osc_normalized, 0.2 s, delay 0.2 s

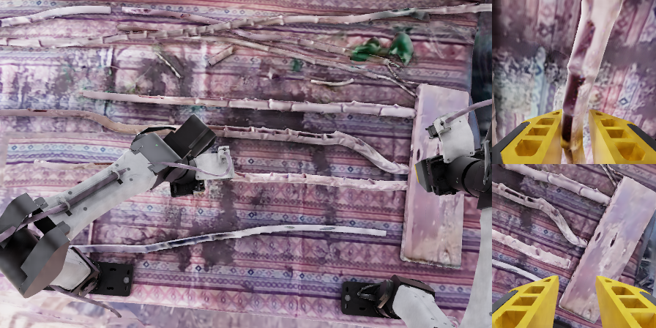R 260 -353 224, 35 13 -93, 36 -93 1, 35. L 233 105 62, 4 -21 -98, -98 -22 1, 21. Camera 52 -17 1045, 22 2 -98, 8 -100 0

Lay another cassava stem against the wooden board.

[0.000, 0.000, 0.000, 0.000, 0.000, 0.000, 0.25, 0.033, -0.069, -0.113, 0.002, 0.006, -0.038, 1.00]
